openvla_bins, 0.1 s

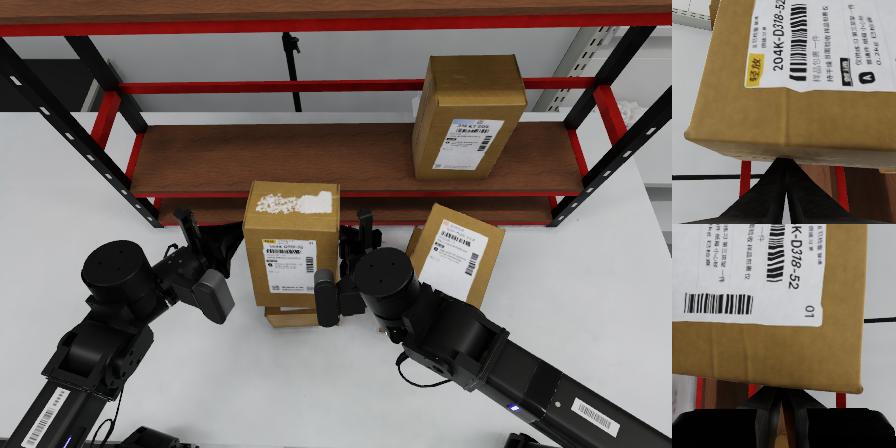R 11 10 595, -40 -55 73, -3 -79 -61, 0. L -137 5 591, 65 -55 53, 2 70 71, 0. Camera 795, -3 -45 -89

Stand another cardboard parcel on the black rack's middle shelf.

134 122 126 129 135 133 0 126 123 123 129 126 125 0
